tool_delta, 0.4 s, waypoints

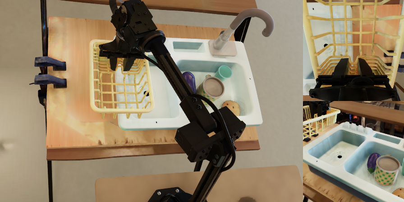R 81 602 348, 2 99 -15, -100 0 -9, 18. Camera 757, 23 89 39, 97 -25 0

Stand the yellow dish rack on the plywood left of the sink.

R521574579501511498482
